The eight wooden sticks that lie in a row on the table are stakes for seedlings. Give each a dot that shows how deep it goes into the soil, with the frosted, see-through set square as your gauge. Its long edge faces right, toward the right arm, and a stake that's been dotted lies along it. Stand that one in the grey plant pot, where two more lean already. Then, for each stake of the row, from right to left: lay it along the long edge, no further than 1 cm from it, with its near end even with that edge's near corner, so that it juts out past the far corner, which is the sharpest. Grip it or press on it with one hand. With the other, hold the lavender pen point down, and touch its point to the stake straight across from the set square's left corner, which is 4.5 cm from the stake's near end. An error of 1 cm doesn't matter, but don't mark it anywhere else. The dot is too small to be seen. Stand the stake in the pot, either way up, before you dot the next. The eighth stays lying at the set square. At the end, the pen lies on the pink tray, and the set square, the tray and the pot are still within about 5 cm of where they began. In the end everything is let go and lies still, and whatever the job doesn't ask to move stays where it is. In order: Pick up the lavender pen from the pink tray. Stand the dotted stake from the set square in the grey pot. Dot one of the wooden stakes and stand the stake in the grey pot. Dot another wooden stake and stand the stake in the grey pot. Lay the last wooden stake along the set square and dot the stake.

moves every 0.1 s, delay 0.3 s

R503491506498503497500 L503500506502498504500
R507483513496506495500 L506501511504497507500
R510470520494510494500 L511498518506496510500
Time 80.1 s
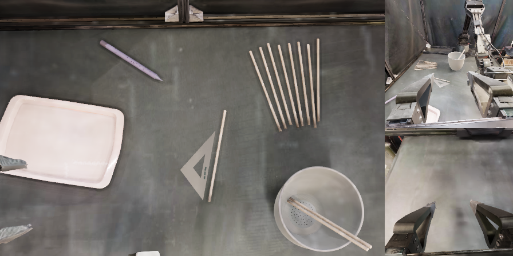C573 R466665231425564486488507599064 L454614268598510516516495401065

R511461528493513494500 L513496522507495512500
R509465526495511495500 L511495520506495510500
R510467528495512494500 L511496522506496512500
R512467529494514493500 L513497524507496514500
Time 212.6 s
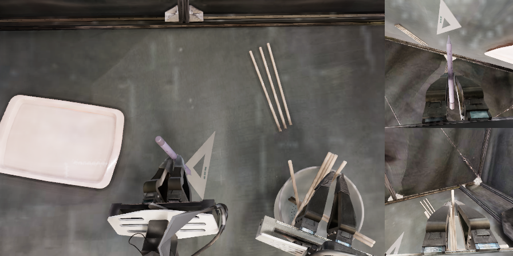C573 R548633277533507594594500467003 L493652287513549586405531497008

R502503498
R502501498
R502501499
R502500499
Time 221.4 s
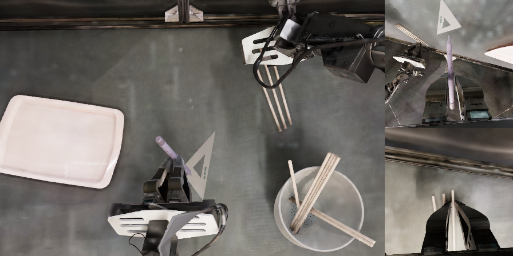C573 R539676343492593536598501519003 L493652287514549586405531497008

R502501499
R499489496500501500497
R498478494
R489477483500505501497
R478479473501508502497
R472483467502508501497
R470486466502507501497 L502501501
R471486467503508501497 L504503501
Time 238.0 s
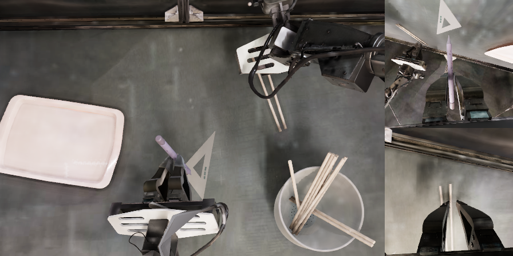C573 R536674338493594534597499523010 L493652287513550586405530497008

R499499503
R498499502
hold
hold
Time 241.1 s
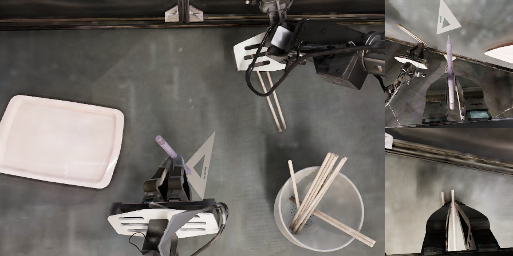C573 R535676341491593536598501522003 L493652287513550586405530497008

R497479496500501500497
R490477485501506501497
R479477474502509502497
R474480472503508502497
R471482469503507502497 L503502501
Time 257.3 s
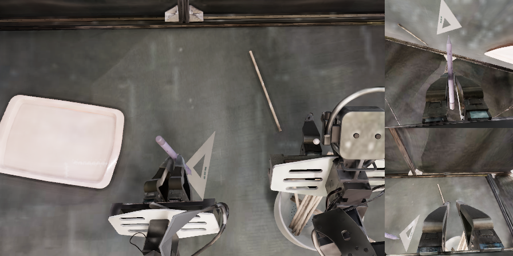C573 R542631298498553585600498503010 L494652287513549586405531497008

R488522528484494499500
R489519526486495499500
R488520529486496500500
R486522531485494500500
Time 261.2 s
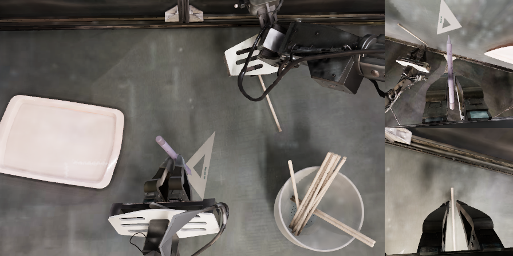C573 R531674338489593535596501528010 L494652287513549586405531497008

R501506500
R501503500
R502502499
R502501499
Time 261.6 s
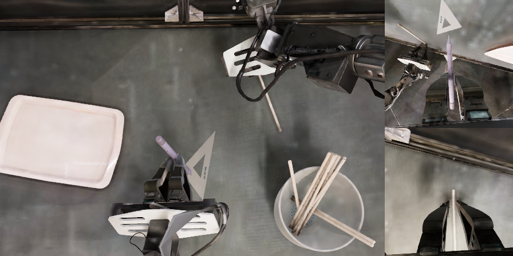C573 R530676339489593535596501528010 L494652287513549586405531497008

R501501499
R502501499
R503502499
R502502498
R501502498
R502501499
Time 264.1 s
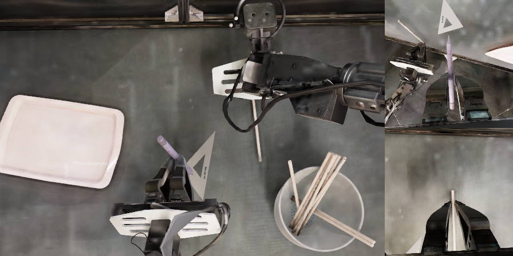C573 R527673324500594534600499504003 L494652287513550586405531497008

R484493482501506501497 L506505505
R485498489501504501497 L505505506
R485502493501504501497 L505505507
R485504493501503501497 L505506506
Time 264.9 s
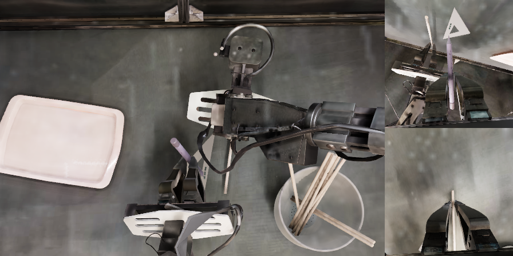C573 R520673311506593535599499485003 L499654287514550586405531498008

R487499496501501502497 L503505505
R487499497501501501497 L503504506
R489497498 L502504505
R491496499 L501503505
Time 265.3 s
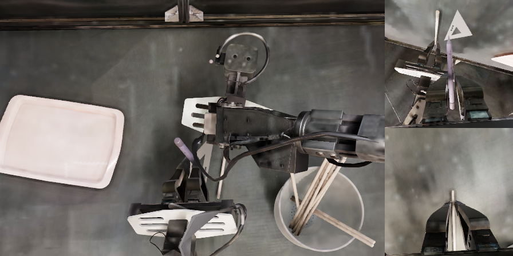C573 R517675309507593535598499482003 L500655287514550586405531498008

R492494499 L500503505
R492494499 L500503505
R492494499 L500502504
R494496499 L500501503
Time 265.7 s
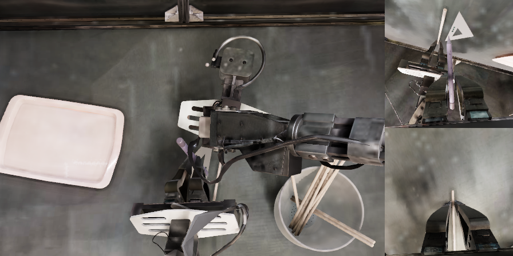C573 R516676309508593535598499481003 L501655287514550586405531498008

R497497500
R498498501
R499498500
hold
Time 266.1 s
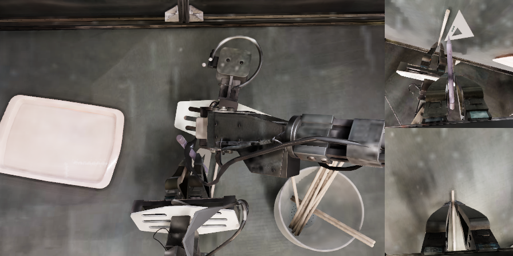C573 R515675308507593536598500481003 L501656289513550586405531497008

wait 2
R498503501
R497505501
R497506501
R498505500 L502502500
R498505500 L504504499
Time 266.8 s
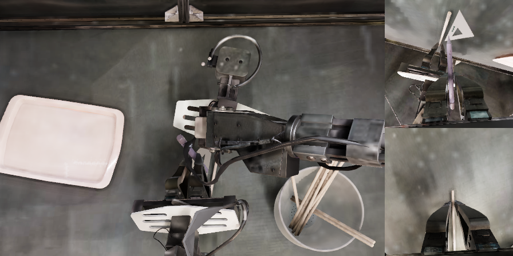C573 R514675309507593536598500481003 L501656289513550586405531497008

R498504499 L504504499
R499504500 L503504499
R500503501 L502506499
R500502500 L501505499
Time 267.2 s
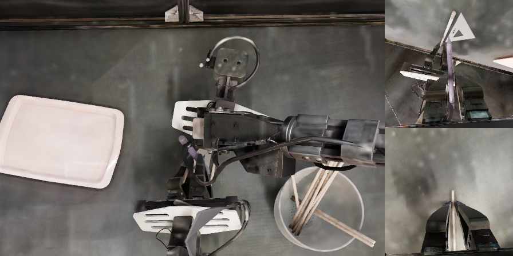C573 R514676309507593536598500481003 L502657289513550586405531497008

hold
hold
hold
hold
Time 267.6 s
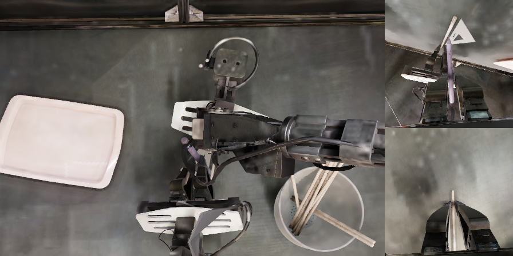C573 R514677309507593536598500481003 L502658289513550586405530497008

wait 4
R501502499
hold
R501502499 L500499500500500499493
L500501500
L499503501
L499503500
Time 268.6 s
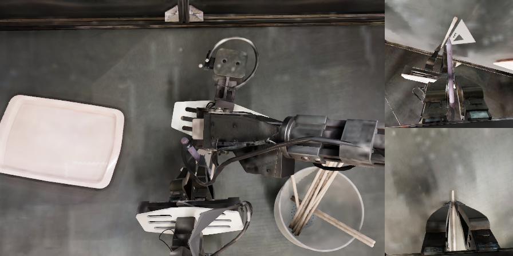C573 R513677309507593536598500481003 L502658289513550586405531497008

L498503501
L498503500
L498503501
L498503500
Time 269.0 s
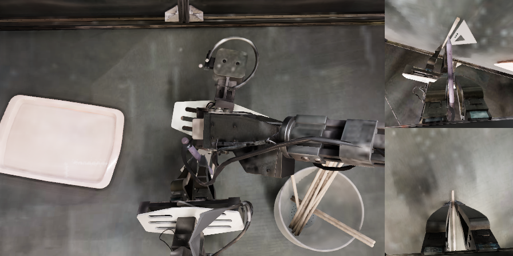C573 R513677309507593536598500481003 L503659289514549586405532497008

L498503501
L498502500
L498502500
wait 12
L501495499
L502489499500500498493
L489485497497498497493
L477481495495497496493
L472482498490495493493
L474486501485493491493
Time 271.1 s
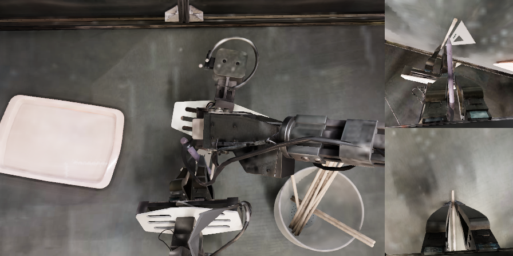C573 R513677309507593536598500481003 L501659289513550586405531497008

L477490506482491490493
L478493511480489490493
L477495512480489490493
L477496511480489490493
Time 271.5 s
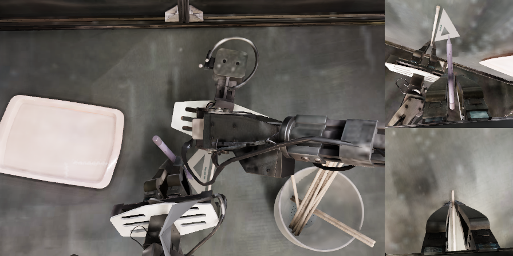C573 R513677309507593536598500481003 L492656287511560579407535486008

L476498508481490491493
L475499508481490491493
L474502507480490491493
L474503508480489490493
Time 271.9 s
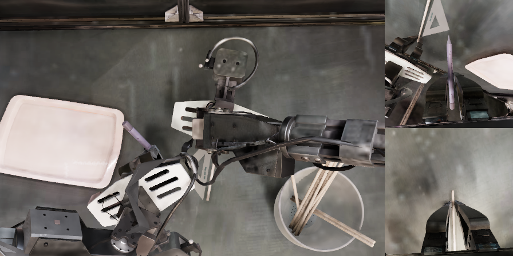C573 R513677309507593536598500481003 L483656291508576564415538464008

L472505507480489490493
L472505506481490490493
L472507506481490491493
L472508505480489491493
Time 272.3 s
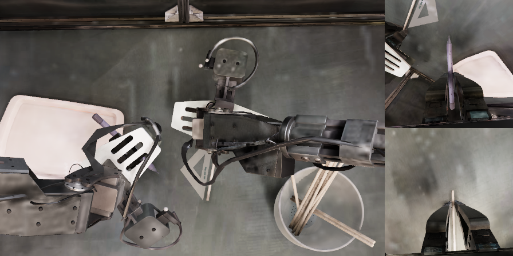C573 R513677309507593536598500481003 L472657294508589545424535445008

L472509506480489491493
L473510506480488490493
L473510506480488490493
L472511506480488491493
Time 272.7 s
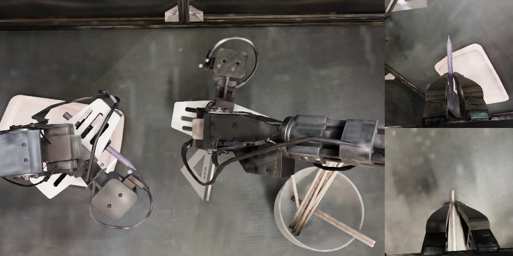C573 R513677309507593536598500481003 L461661295512596525435527429008

L473511506481487491493
L475511506482488491493
L484508504487491493493
L491510503491494495493
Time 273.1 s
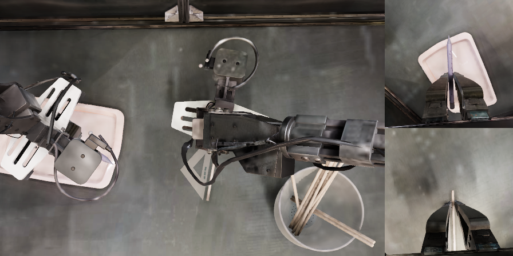C573 R513677309507593536598500481003 L450665297520598503447514417008

L495513500493496497493
L496516500494497498493
L496515502496497499492
L497513502497497499493
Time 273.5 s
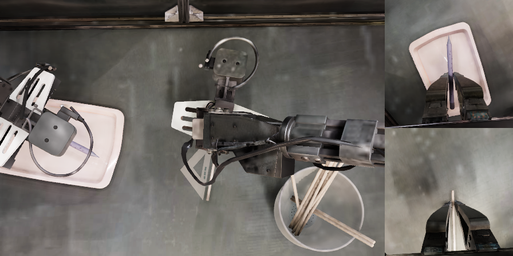C573 R513677309507593536598500481003 L444668298528596491455505411008

L497512500497498499493
L497511501497498499493
L497511501496498499493
L497511501496498500493
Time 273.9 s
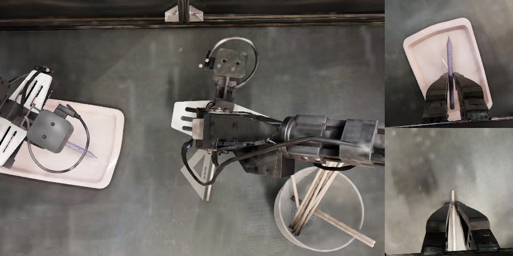C573 R513677309507593536598500481003 L442671298530595488458502409008

L498508500497498500493
L499506500
L500505499
L500504500
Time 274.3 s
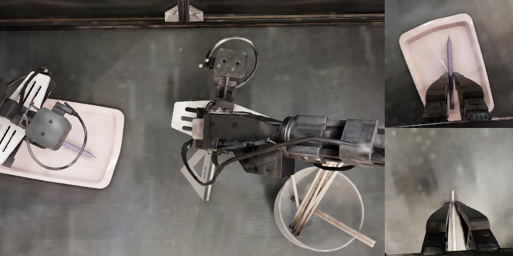C573 R513677309507593536598500481003 L441674299531594486459500409008

L501503500
L501503500
L500502501
hold
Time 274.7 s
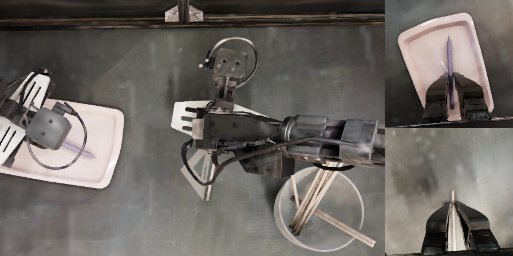C573 R513677309507593536598500481003 L441674299531594486460500408008

hold
hold
hold
hold
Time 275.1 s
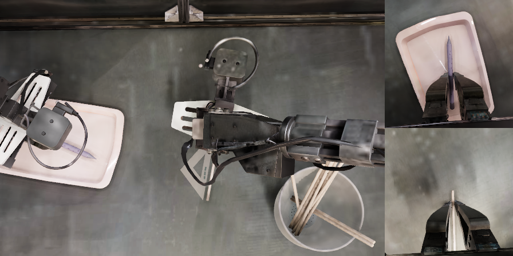C573 R513677309507593536598500481003 L441675299531594485460498408008

hold
R500500500500500500514 L501502500500500500515
R501500499500500500511 L501503500501500500515
R500500500500500500508 L501501501501500500511
hold
R499491499 L500491499
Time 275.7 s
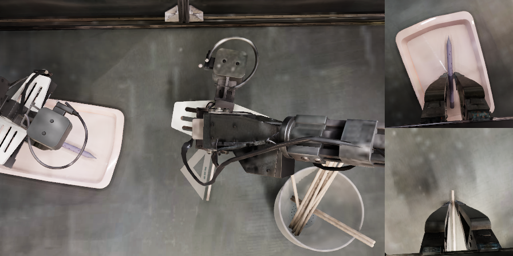C573 R513677309506593536598501481009 L441676299531594485460499408016

R498481499 L500481498
R497465500 L501465500
R495450501 L502453501
R494438502501500503500 L501446500
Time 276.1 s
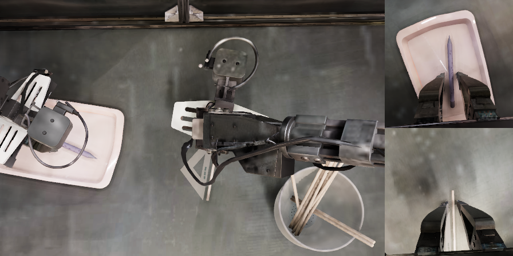C573 R513677309507593536598500481013 L441676299531594486461499408022

R494434503501500503500 L501444500
R495451503502500503500 L501462500
R498470502502500503500 L501481500
R498483501501500503500 L501493500
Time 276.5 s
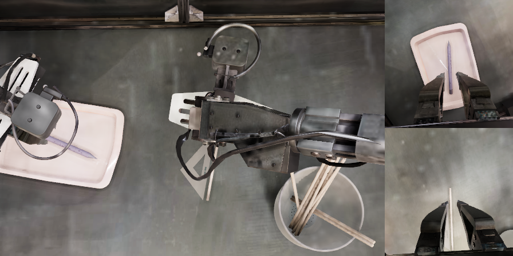C573 R514667308509593535598498481013 L441662299531594485461498408022

R497485502501499503500 L502494501
R497485502502499503500 L502495501
R498486503502499502500 L502496501
R498489502 L502497500
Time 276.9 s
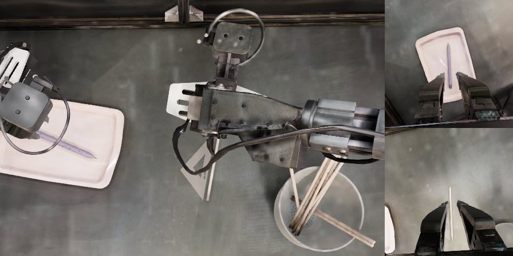C573 R513658308509593535598498480013 L440654299530594485460498408022

R498493501 L502498500
R499496501 L502498499
hold
hold
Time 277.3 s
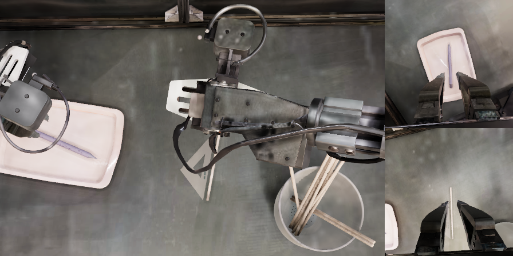C573 R513655308507593536598500481013 L441653299531594486461499408022

hold
hold
hold
hold
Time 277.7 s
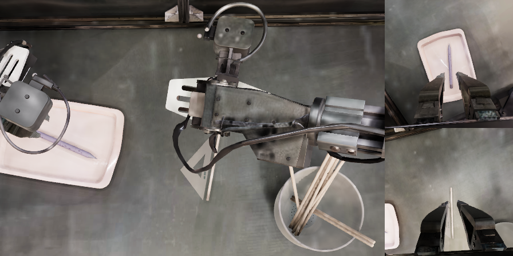C573 R513655309507593536598500481013 L441653299531594486460499408022

hold
hold
hold
hold
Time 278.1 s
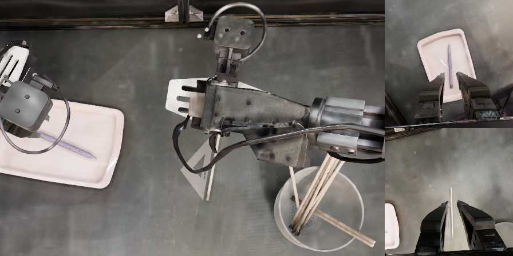C573 R513655309507593536598500481013 L441653299531594486460499408022

hold
hold
hold
hold
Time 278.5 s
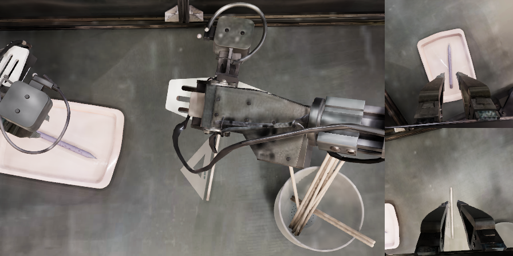C573 R513655309507593536598500481013 L441653299531594486460499408022

done
